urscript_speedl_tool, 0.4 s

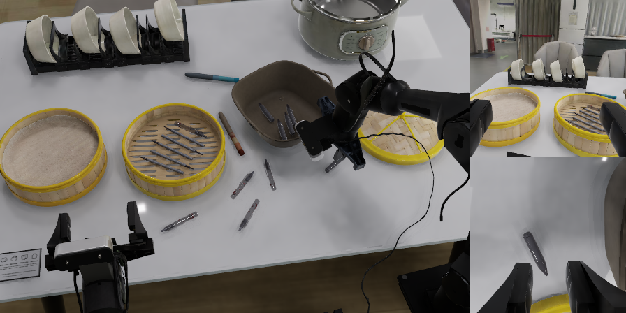R 211 903 694, -4 98 18, -41 -17 89, 25. L -211 764 448, -19 -2 98, 98 -1 19, 90. Camera 966, 1 80 60, 100 -1 0

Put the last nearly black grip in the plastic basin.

speedl(in_tool([0.001, -0.004, 0.021, -0.01, -0.02, -0.50]), a=5) # right
rq_move(184) # right
speedl(in_tool([0.000, 0.000, 0.000, 0.00, 0.00, 0.00]), a=5) # left
rq_move(0) # left
